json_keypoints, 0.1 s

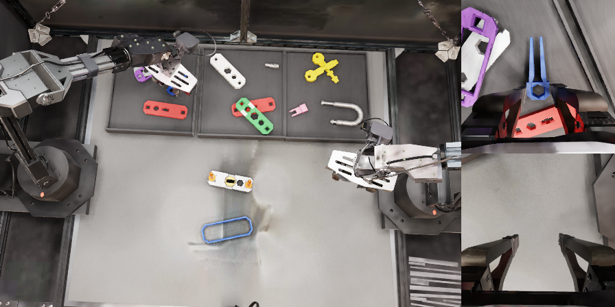R 12 -269 102, -1 0 -100, -32 -95 0, 49. L 258 189 28, -1 1 -100, -49 -87 -1, 27. Camera -164 10 1061, 23 1 -97, 5 -100 0
{"right": {"points": [12.4, -269.2, 222.3, 22.5, -236.1, 102.4, 0.5, -301.2, 102.2]}, "left": {"points": [259.7, 187.1, 147.8, 246.6, 168.1, 27.7, 270.0, 209.3, 27.9]}}

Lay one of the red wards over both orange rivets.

{"right": {"points": [12.4, -269.3, 222.4, 22.6, -235.7, 102.5, 0.4, -301.5, 102.3]}, "left": {"points": [262.3, 186.0, 141.8, 257.0, 178.1, 21.8, 266.9, 195.4, 21.9]}}
